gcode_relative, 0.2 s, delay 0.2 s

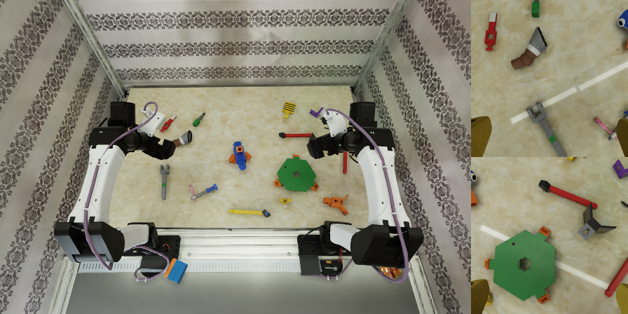R 283 -293 234, 50 20 -84, 37 -93 0, 93. L 291 265 237, 48 -25 -84, -47 -89 -1, 93. Camera -173 -11 966, 49 2 -87, 0 -100 -2

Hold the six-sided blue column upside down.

T1 G91 G1 X-0.1 Y0.0 Z0.0
T2 G91 G1 X-0.5 Y0.1 Z0.2 A0.0 B-0.1 C0.1 S93.0
